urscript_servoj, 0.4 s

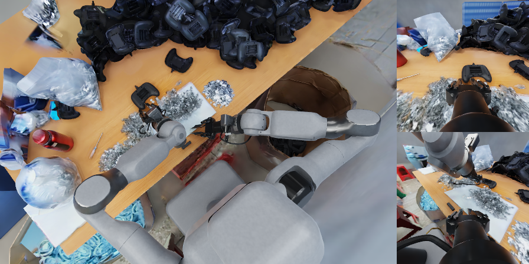R joints -89 16 25 129 50 -22 -8, 372 -142 748, 52 59 -62, 75 -66 0, 19. L joints 153 81 -94 -92 -129 -18 -70, 604 -44 743, 77 5 -64, 6 -100 0, 31. Camera 173 -7 1906, 15 -13 -98, -65 -76 0
servoj([-1.5576, 0.2814, 0.4423, 2.2520, 0.8749, -0.3799, -0.1481]) # right
rq_move(199) # right
servoj([2.6619, 1.4183, -1.6492, -1.6004, -2.2546, -0.3179, -1.2298]) # left
rq_move(165) # left

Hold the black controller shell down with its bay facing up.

servoj([-1.5868, 0.2436, 0.5009, 2.2736, 0.8886, -0.3731, -0.1480]) # right
rq_move(210) # right
servoj([2.6449, 1.3841, -1.6453, -1.6104, -2.2525, -0.2789, -1.1821]) # left
rq_move(194) # left
